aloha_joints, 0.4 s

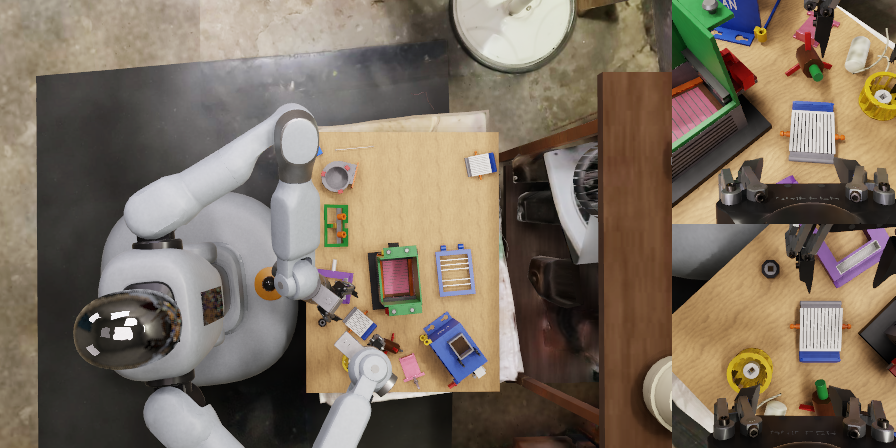R joints 40 43 -88 107 7 -14 -71, 428 -191 115, 3 -3 -100, 75 67 0, 65. L joints -28 -65 88 -119 -122 12 -49, 398 -81 71, 40 -37 -84, -68 -73 0, 69. Camera 343 132 1992, 2 1 -100, 99 -12 2
[-0.497, -1.141, 1.541, -2.083, -2.132, 0.218, -0.856, 0.68, 0.701, 0.747, -1.528, 1.866, 0.125, -0.243, -1.245, 0.64]

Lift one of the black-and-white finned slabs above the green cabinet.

[-0.493, -1.158, 1.543, -2.071, -2.106, 0.242, -0.823, 0.69, 0.728, 0.753, -1.556, 1.871, 0.146, -0.238, -1.227, 0.64]
